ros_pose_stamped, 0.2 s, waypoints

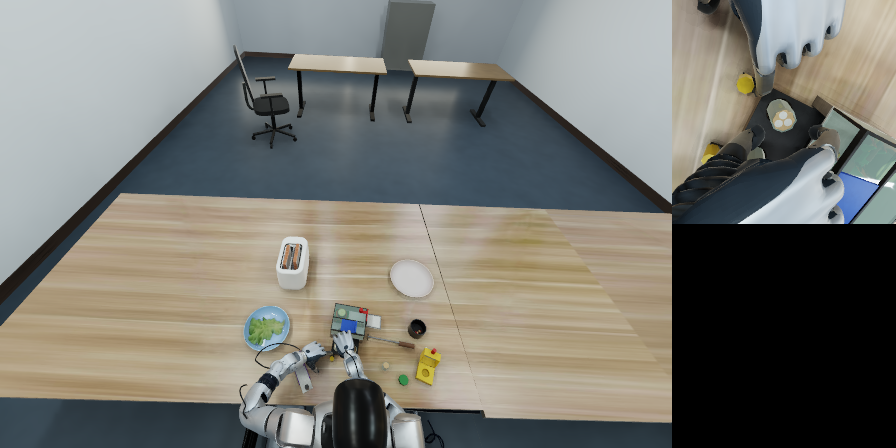R 285 34 62, 19 8 -98, 90 37 21, 40, tips 9 72 136, 10 127 135, -5 80 89, -20 82 88, -33 86 82. L 224 97 18, -29 -38 -88, 78 -63 1, 70, tips -11 59 136, -14 146 129, 7 81 87, 20 83 85, 34 87 79. Camera -50 65 1147, 68 1 -74, 6 -100 3
right_pose: {position: {x: 0.2855, y: 0.0337, z: 0.0621}, orientation: {x: 0.553, y: 0.827, z: 0.088, w: 0.057}}
right_gripper: {position: 0.0405}
right_thumb: {thumb_x: 0.0088, thumb_y: 0.0721, thumb_z: 0.1360}
right_index: {index_x: 0.0096, index_y: 0.1272, index_z: 0.1355}
right_middle: {middle_x: -0.0053, middle_y: 0.0795, middle_z: 0.0892}
right_ring: {ring_x: -0.0197, ring_y: 0.0819, ring_z: 0.0876}
right_little: {little_x: -0.0334, little_y: 0.0856, little_z: 0.0819}
left_pose: {position: {x: 0.2241, y: 0.0966, z: 0.0177}, orientation: {x: 0.876, y: 0.415, z: -0.219, w: 0.110}}
left_gripper: {position: 0.0696}
left_thumb: {thumb_x: -0.0109, thumb_y: 0.0591, thumb_z: 0.1360}
left_index: {index_x: -0.0145, index_y: 0.1463, index_z: 0.1291}
left_middle: {middle_x: 0.0068, middle_y: 0.0810, middle_z: 0.0870}
left_ring: {ring_x: 0.0202, ring_y: 0.0827, ring_z: 0.0848}
left_little: {little_x: 0.0341, little_y: 0.0872, little_z: 0.0787}

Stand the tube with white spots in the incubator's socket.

right_pose: {position: {x: 0.2864, y: 0.0419, z: 0.0628}, orientation: {x: 0.546, y: 0.831, z: 0.094, w: 0.059}}
right_gripper: {position: 0.0441}
right_thumb: {thumb_x: 0.0085, thumb_y: 0.0728, thumb_z: 0.1358}
right_ring: {ring_x: -0.0197, ring_y: 0.0819, ring_z: 0.0877}
left_pose: {position: {x: 0.2242, y: 0.0966, z: 0.0177}, orientation: {x: 0.876, y: 0.416, z: -0.219, w: 0.111}}
left_gripper: {position: 0.0720}
left_thumb: {thumb_x: -0.0108, thumb_y: 0.0593, thumb_z: 0.1360}
left_index: {index_x: -0.0143, index_y: 0.1459, index_z: 0.1293}
